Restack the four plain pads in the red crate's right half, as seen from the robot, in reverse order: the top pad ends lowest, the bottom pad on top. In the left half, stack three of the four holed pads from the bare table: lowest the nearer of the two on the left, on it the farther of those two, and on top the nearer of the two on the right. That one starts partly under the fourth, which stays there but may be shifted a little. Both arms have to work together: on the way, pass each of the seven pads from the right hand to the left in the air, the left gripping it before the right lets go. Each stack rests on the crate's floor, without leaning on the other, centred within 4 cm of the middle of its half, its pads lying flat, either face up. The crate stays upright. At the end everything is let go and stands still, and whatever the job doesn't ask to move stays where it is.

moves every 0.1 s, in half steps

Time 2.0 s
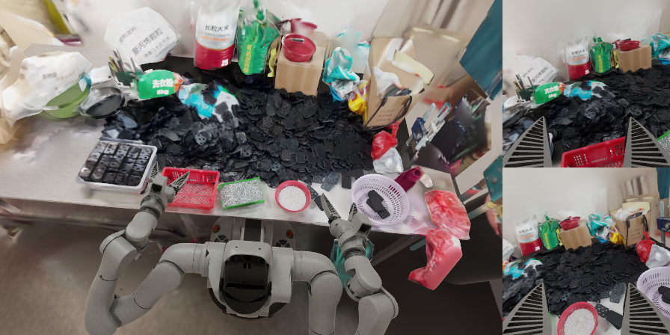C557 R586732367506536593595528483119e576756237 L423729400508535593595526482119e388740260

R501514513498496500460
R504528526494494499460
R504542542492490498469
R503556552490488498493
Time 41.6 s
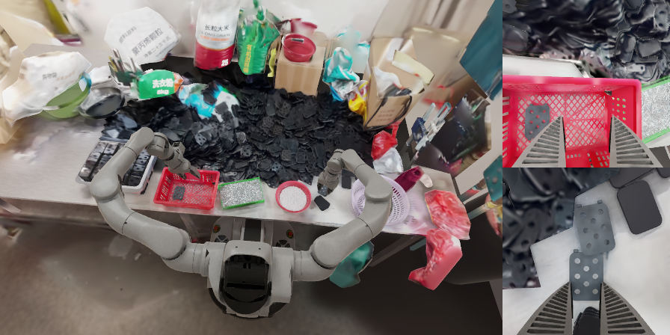C557 R605835429505600506583499444042e615718349 L426804431524596510597476491070e386688355

R500500500500500500494
R500500500500500500494
R500500500500500500494
R500500500500500500494
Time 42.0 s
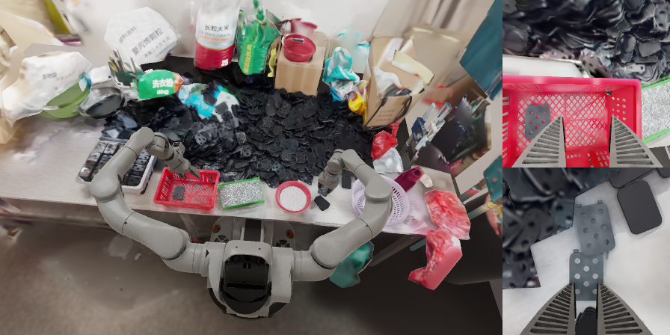C557 R605835429505600506583499444031e615718349 L426804431524596510597476491070e386688355

R500500500500500500494
R500500500500500500494
R500500500500500500494
R500500500500500500494
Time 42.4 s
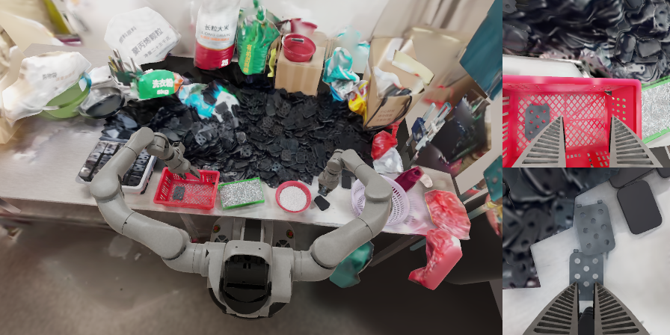C557 R605835429505600506583499444021e615718349 L426804431524596510597476491070e386688355

R500500500500500500494
R500500500500500500494
R500500500500500500494
R500500500500500500495
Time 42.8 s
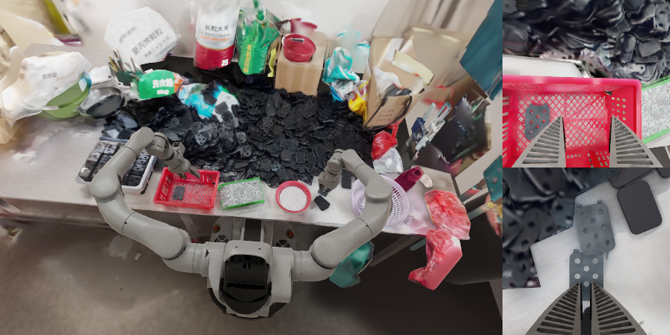C557 R605835429505600506583499444013e615718349 L426804431524596510597476491070e386688355

R500500500500500500495
R500500500500500500495
R500500500500500500495
hold
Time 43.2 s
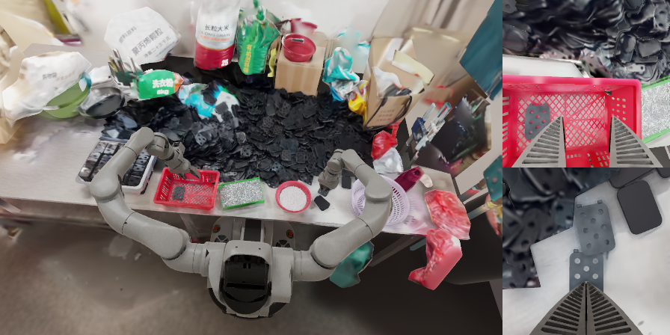C557 R605835429505600506583499444000e615718349 L426804431524596510597476491070e386688355

hold
hold
R500498500500500500540
R500494500500500500540
R502494500502500500540
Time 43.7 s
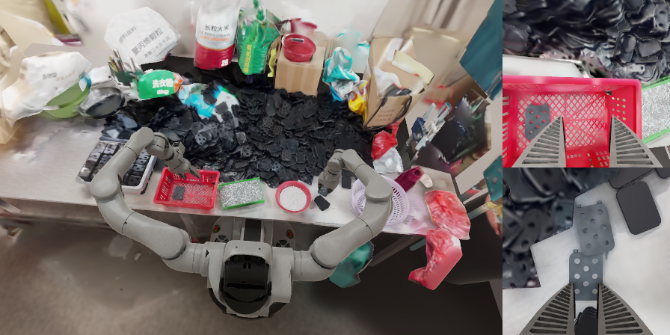C557 R605834429505600506583499444040e615718349 L426804431524596510597476491070e386688355

R502496500502500500534
R504500501502500499523
R503500503502500499509
R503502503
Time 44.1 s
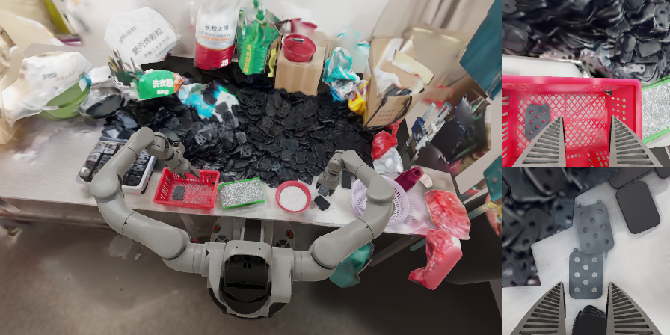C557 R605834428505600507583500444066e616717348 L426804431524596510597476491070e386688355

R503506503
R503508503
R504508501
R504508501
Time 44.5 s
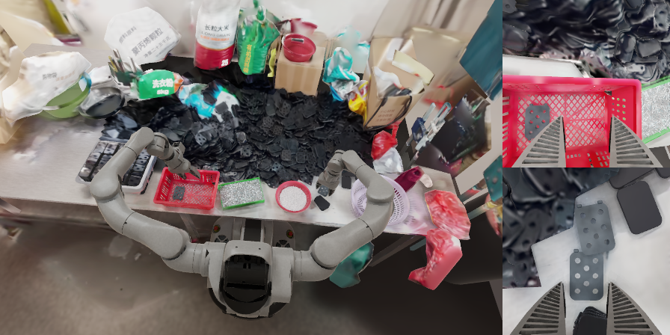C557 R605835429505600507583500444066e616717348 L426804431524596510597476491070e386688355

R504508501e496494507
R504508501e496492507
R502498509
R503498505
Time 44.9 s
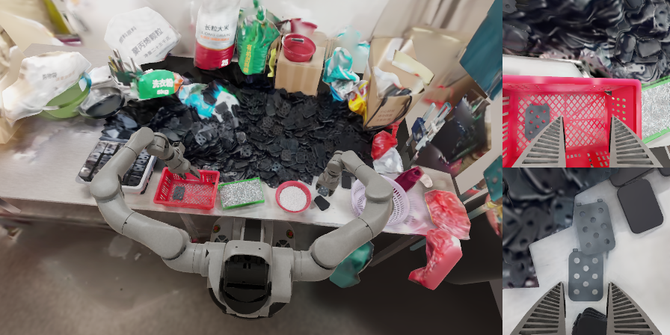C557 R605836429505600507583500445066e615717348 L426804431524596510597476491070e386688355

hold
hold
hold
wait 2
R500500500500500500495
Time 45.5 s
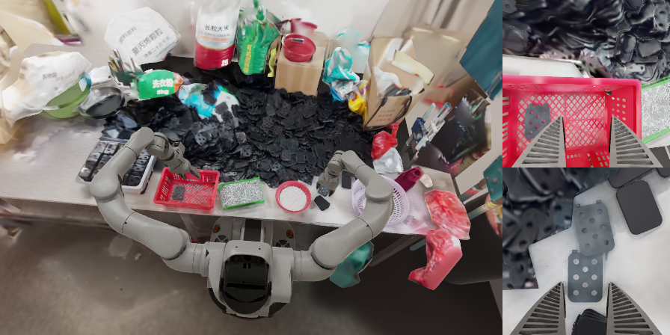C557 R606836429506600508583500444066e616717348 L426804431524596510597476491070e386688355

R500500500500500500495
R500500500500500500494
R500500500500500500494
R500500500500500500494
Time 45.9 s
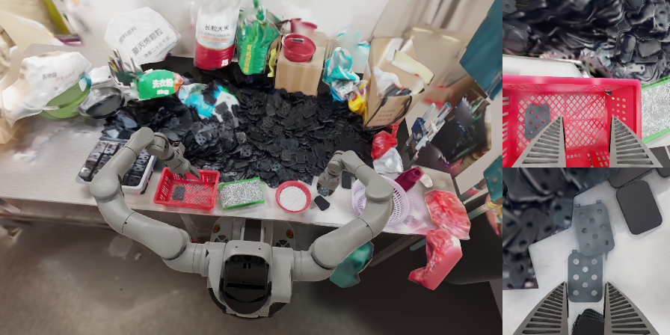C557 R606836429506600508583500444056e616717348 L426804431524596510597476491070e386688355

R500500500500500500494
R500500500500500500494
R500500500500500500494
R500500500500500500494
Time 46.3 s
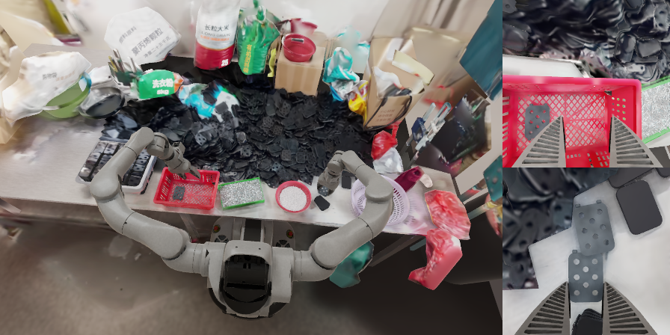C557 R606836429506600508583500444050e616716348 L426804431524596510597476491070e386688355

R500500500500500500495
R497482497500500500495 L508490502500500498500
R493464494500500502507 L514480501501500496500
R467432492504496516500 L533458500502500490500
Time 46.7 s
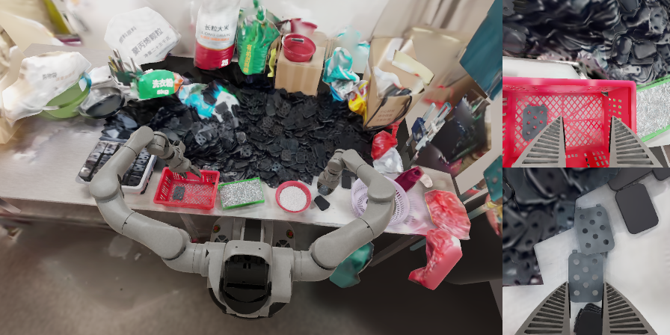C557 R604831428503600508583502445050e617715346 L429801431527596511596474491070e386687355

R441408489509492529500 L548440500501500486500
R414398497518490544500 L572440502502502478500
R401398502520488552500 L593448501501502471500
R393408498519484556500 L607472492497504462500
